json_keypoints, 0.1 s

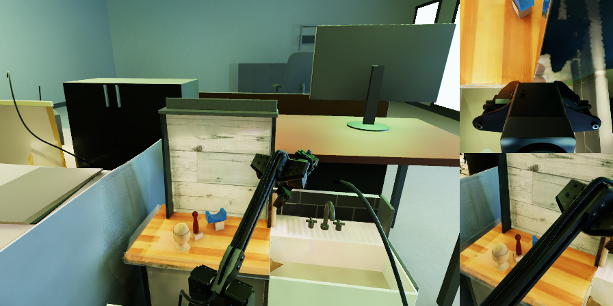R 452 -68 189, -4 54 -84, 100 5 -1, 42. Camera -296 -75 605, 92 19 -34, 20 -98 0
{"arm": {"points": [455.9, -133.2, 290.4, 420.4, -69.9, 189.8, 482.8, -66.7, 189.2]}}

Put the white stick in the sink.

{"arm": {"points": [456.0, -132.7, 290.1, 441.8, -68.4, 189.3, 461.8, -67.4, 189.1]}}
